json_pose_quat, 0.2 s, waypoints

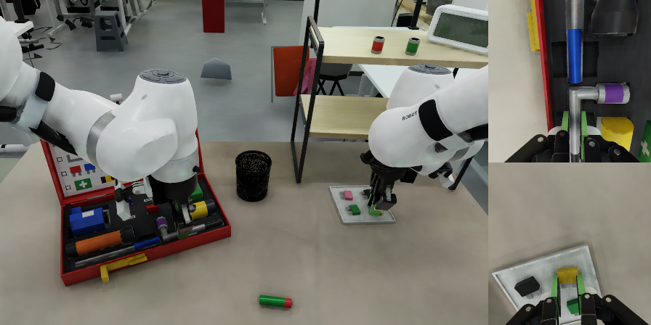R 477 -308 17, 0 0 -100, -99 16 0, 25. L 395 126 30, 0 0 -100, 93 36 0, 12. Camera -83 26 582, 79 -4 -61, -2 -100 3
{"right": {"position": [0.477, -0.308, 0.017], "rotation": [0.001, -0.647, 0.763, 0.002], "gripper": 0.025}, "left": {"position": [0.395, 0.126, 0.030], "rotation": [0.002, -0.564, -0.826, 0.000], "gripper": 0.012}}

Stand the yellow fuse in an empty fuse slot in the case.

{"right": {"rotation": [0.001, -0.646, 0.763, 0.002], "gripper": 0.000}, "left": {"position": [0.396, 0.126, 0.030], "rotation": [0.001, -0.564, -0.826, -0.005], "gripper": 0.025}}
